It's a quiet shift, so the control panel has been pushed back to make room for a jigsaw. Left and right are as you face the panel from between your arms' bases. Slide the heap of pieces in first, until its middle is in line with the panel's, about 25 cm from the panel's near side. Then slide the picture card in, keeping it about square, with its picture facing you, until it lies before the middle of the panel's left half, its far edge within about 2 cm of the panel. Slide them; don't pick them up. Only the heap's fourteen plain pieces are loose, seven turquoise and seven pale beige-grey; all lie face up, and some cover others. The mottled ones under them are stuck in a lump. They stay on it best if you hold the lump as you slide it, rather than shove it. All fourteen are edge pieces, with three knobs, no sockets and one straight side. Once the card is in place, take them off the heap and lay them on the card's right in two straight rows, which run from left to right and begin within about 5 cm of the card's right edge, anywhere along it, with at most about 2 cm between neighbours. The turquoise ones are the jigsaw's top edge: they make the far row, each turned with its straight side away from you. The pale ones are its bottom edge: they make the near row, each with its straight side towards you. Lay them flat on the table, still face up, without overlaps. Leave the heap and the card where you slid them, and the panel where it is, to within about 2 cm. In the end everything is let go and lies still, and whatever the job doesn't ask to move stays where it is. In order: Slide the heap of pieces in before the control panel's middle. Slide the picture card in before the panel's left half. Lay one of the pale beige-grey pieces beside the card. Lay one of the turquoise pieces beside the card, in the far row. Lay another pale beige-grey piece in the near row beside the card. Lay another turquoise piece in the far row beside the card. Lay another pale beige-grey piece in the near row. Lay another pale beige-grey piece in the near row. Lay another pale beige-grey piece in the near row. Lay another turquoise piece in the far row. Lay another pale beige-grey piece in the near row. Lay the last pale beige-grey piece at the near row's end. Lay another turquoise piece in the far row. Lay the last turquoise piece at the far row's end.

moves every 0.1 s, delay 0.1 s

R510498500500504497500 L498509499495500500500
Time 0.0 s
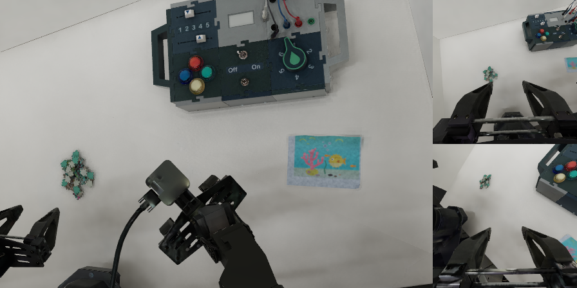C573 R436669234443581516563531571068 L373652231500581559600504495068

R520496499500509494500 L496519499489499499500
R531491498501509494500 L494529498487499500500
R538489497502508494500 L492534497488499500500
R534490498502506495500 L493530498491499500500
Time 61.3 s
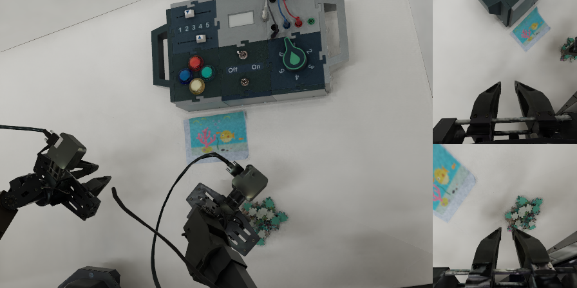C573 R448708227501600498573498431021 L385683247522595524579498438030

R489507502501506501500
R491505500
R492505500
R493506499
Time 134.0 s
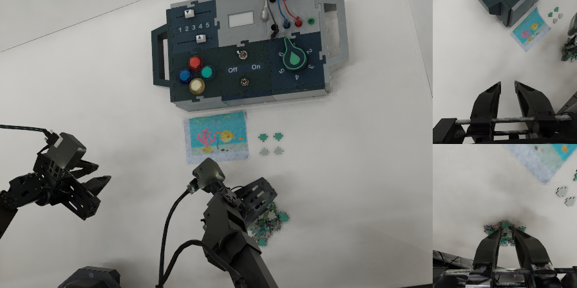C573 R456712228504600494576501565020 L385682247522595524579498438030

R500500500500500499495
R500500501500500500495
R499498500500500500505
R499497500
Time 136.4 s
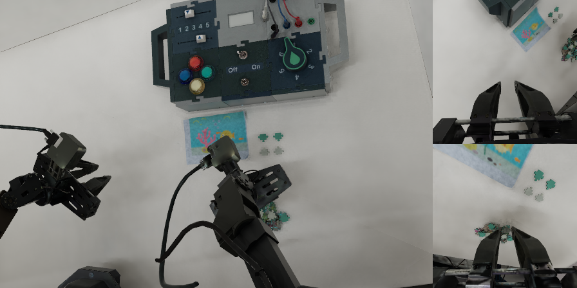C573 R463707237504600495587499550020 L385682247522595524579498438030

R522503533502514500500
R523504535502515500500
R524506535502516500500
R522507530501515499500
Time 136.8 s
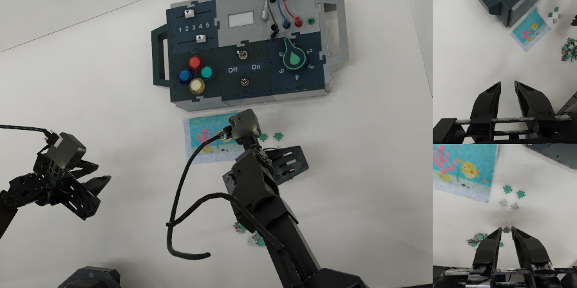C573 R470706250502600499595499532020 L385682247522595524579498438030

R520509527501515500500
R518512522501515500500
R515513518501514500500
R510510512500509500500
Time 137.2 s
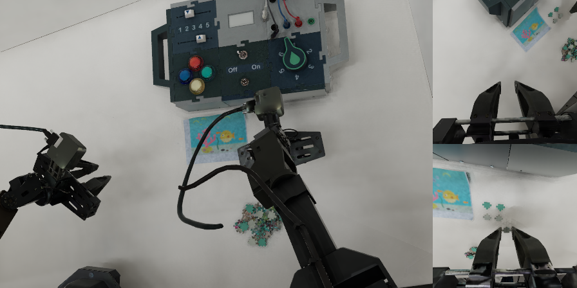C573 R476708258501600501599499515020 L385682247522595524579498438030

R507513506500506500500
R505514505500506500500
R504515503500506499500
R505512502499504499500
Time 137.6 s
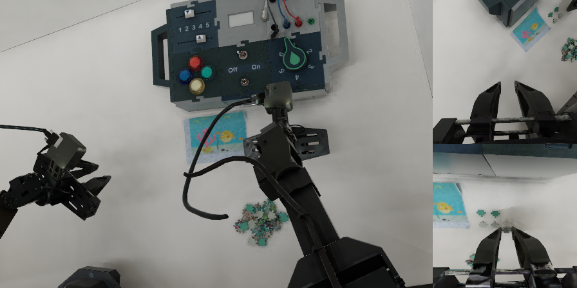C573 R477711260501600501600499509020 L385682247522595524579498438030

R504508502
R504506501
R503506501
R504506501
R504507501
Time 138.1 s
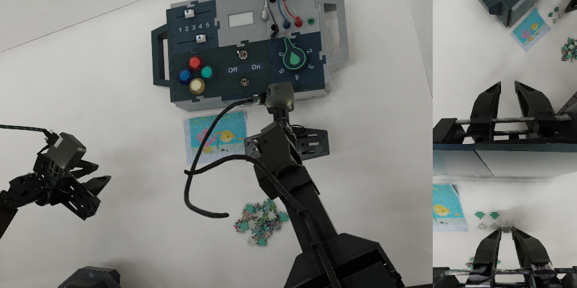C573 R477712260501600501600499508020 L385682247522595524579498438030

R503505501
R502503501
R501502501500500500514
R500502501500500500507
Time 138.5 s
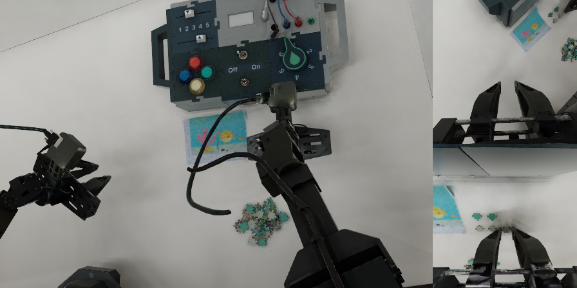C573 R478713260501600501600499507022 L385682247522595524579498438030

hold
hold
hold
hold
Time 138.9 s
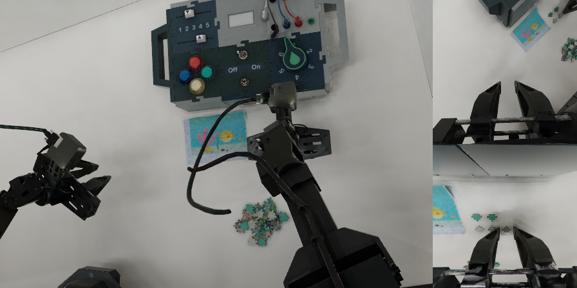C573 R478714260501600500600499507028 L385682247522595524579498438030

hold
R501499499
R501497500
R501492500
R500489500
R499489501
R498491501
R499493502
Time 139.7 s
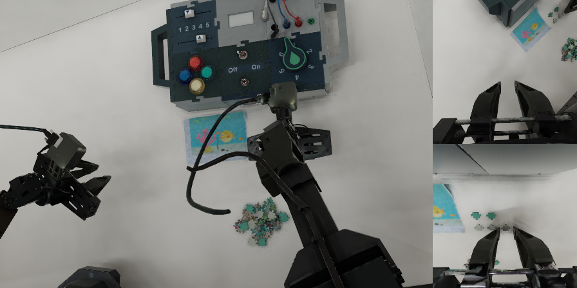C573 R478713259502600499600498507028 L385682247522595524579498438030

R499493502
R499493503
R499493503
R499495502
R499497501
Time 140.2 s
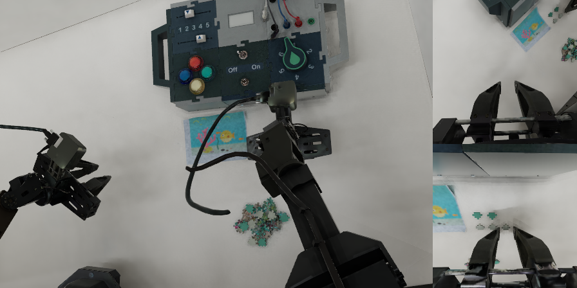C573 R478711260502600500600498507028 L385682247522595524579498438030

hold
hold
hold
R500494496
R497486494500498500500
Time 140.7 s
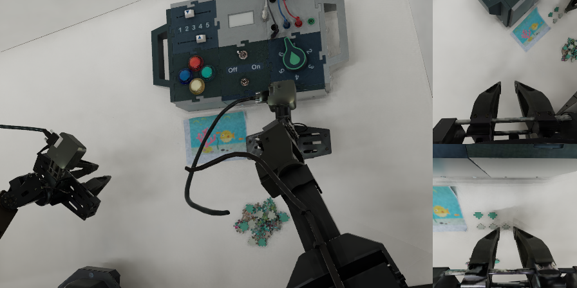C573 R478710260501600501600499507028 L385682247522595524579498438030

R495487487498490499500
R490493478496483498500
R487498473495479497500
R487501472495478497500
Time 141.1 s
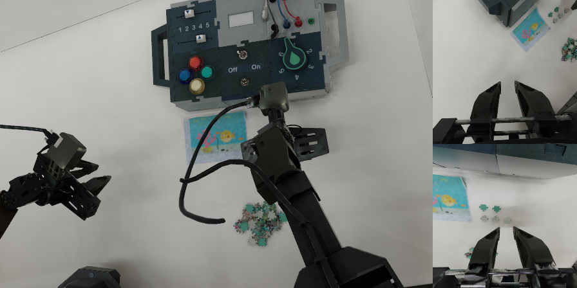C573 R476706256503600499597498523028 L385682247522595524579498438030

R488502472495478497500
R489502473495478498500
R488502473495478498500
R489503473495478498500
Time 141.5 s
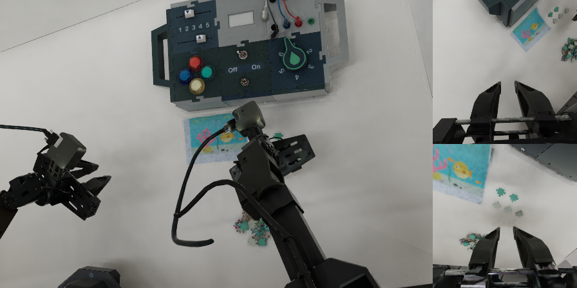C573 R471706249506600495588497548028 L385682247522595524579498438030

R489503472494478498500
R489503471494478498500
R490503472494479498500
R489503472494479498500
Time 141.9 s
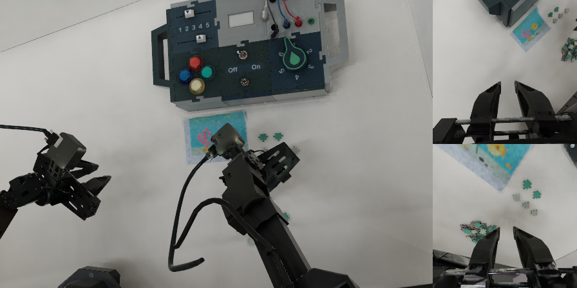C573 R467706242508599492574499568028 L385682247522595524579498438030

R489503472493479499500
R490503472493479499500
R494505479495486499500
R496506481496488498500
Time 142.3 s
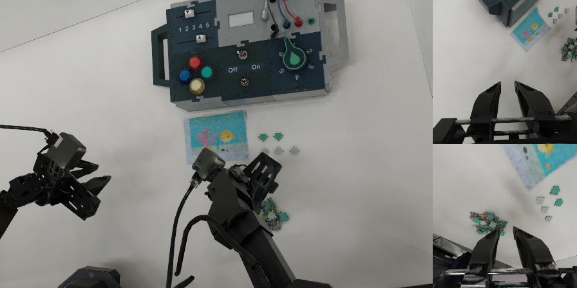C573 R463706234511599489553504585028 L385682247522595524579498438030

R497507481495489498500
R497508481495488498500
R498509483495490498500
R499511486496492498500
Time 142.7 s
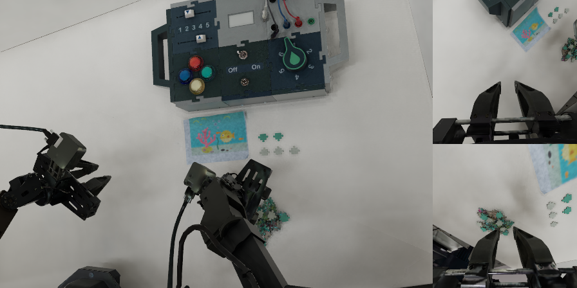C573 R461706230512598487542507591028 L385682247522595524579498438030

R500512487496494498500
R500513488496494498500
R500514488497494498500
R499512491498495499500
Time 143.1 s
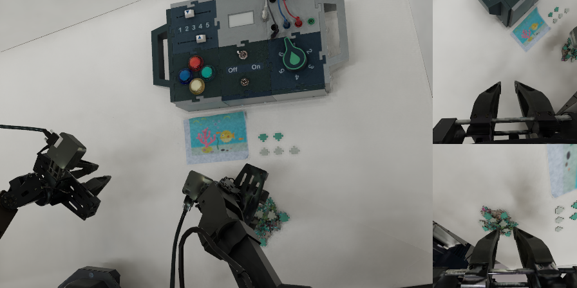C573 R460708228514598485536509593028 L385682247522595524579498438030

R499509493498497499500
R502508493
R502507493
R502507494
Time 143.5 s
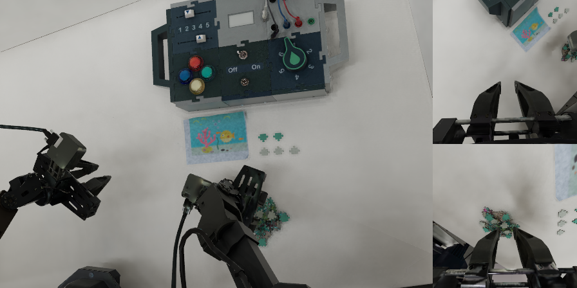C573 R460709228514598485534509594028 L385682247522595524579498438030

R502507493
R501505495
R501503496
R501502498
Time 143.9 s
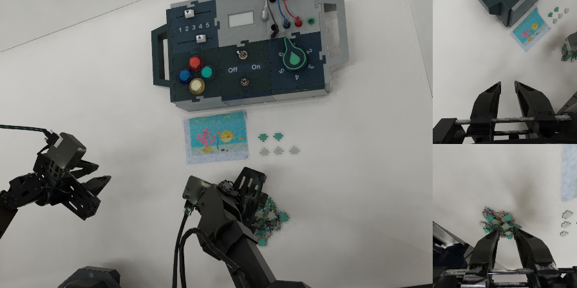C573 R460710227515598484534510594028 L385682247522595524579498438030

hold
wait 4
R499501500499500493500
R499503500499500487500
R497501501500500490500
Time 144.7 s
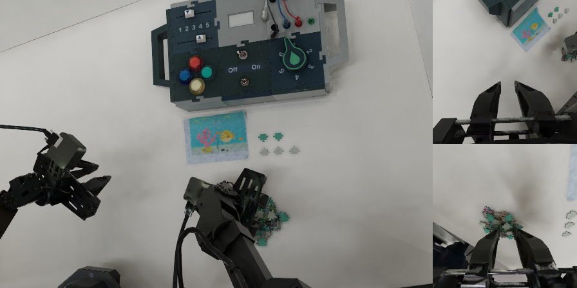C573 R461711226520596483534510594028 L385682247522595524579498438030

R496499503501500496500
R497498505
R497497505
R497498505
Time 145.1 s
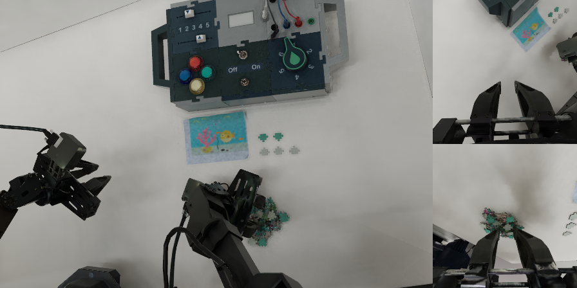C573 R460711225526595483534508594028 L385682247522595524579498438030

R497498504
R498498503
R500499502
R499499502
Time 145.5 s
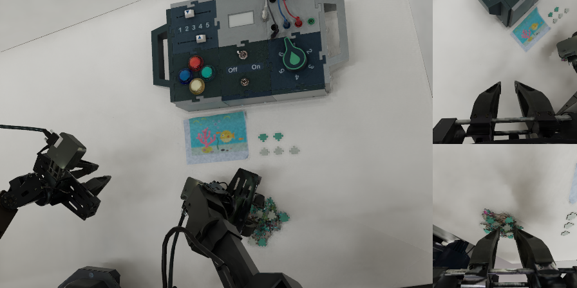C573 R460711226526595483534507594028 L385682247522595524579498438030

R499499502
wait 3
R501501501
R501501502
R501502501
R501503500
R501504500
R502504500
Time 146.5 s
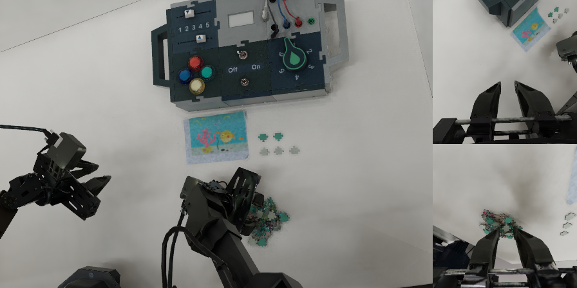C573 R459711226526595484534507594028 L385682247522595524579498438030

R502504500
R501503500
R501503500
R501502500
R501502500
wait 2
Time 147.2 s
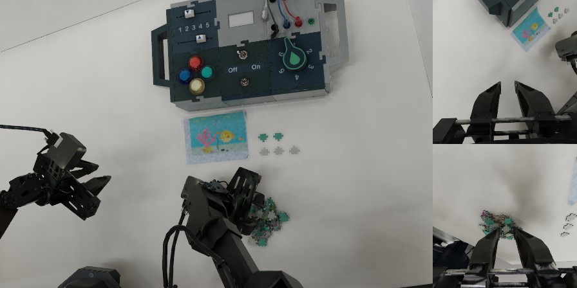C573 R460712226526595483535507594028 L385682247522595524579498438030

hold
hold
hold
R500501500
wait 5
R500500501500500500487
R500500500500500500487
R500500500500500500493
